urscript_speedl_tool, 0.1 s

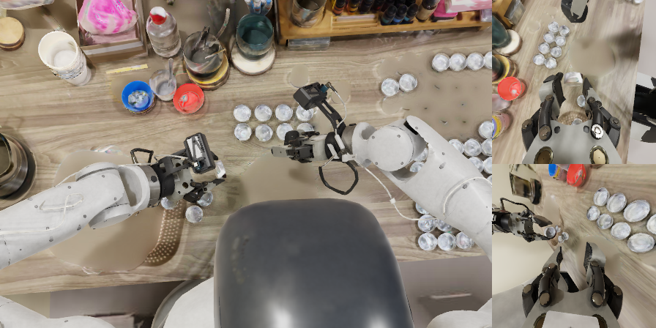R 71 1224 225, -81 59 8, 57 72 39, 42. L -63 1233 179, 75 61 26, 35 -3 -93, 33. Camera 1342, 0 99 16, 100 0 0

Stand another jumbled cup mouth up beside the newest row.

speedl(in_tool([-0.003, -0.071, 0.032, 0.44, 0.13, 0.34]), a=5) # right
rq_move(164) # right
speedl(in_tool([0.066, -0.017, 0.038, 0.19, 0.72, 0.09]), a=5) # left
rq_move(187) # left
